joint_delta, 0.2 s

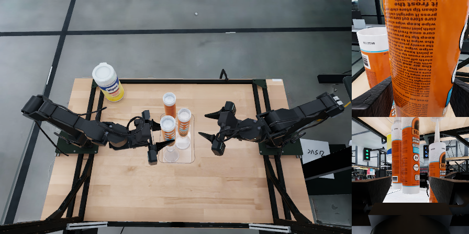R joints 22 71 70 -29 38 19, -24 -93 332, 32 86 -40, -93 35 0, 68. L joints -19 77 58 9 -32 -5, -60 31 331, 20 -97 -14, -98 -20 0, 46. Camera -290 1 1029, 39 1 -92, 0 -100 -1

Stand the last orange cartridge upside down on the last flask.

R500500500500500500501 L502514437578501501455
